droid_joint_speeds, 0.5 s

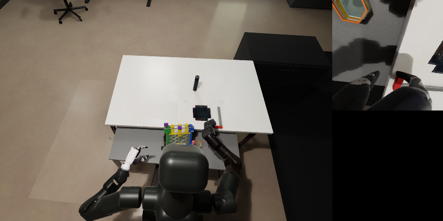R joints -47 -30 43 6 -77 20 67, 529 -253 45, 7 -33 -94, 98 18 1, 29, tips -10 86 173, -11 133 186, -17 88 124, -37 96 123, -56 103 119. L joints 12 51 -23 -32 7 -11 26, 281 184 178, 37 -91 -21, 77 16 62, 45, tips -11 88 166, -12 156 169, 6 108 114, 22 106 114, 43 109 112. Camera -90 49 1281, 53 3 -85, 6 -100 1

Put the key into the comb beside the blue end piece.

[-0.10, 0.23, 0.01, 0.52, -0.43, -0.22, -0.02, 0.66, 0.000, 0.000, 0.000, 0.000, 0.000, 0.000, 0.000, 0.000, 0.000, 0.000, 0.000, 0.000, 0.000, 0.000, 0.000, 0.00, 0.00, 0.00, 0.00, 0.00, 0.00, 0.00, 0.51, 0.000, 0.000, 0.000, 0.000, 0.000, 0.000, 0.000, 0.000, 0.000, 0.000, 0.000, 0.000, 0.000, 0.000, 0.000]
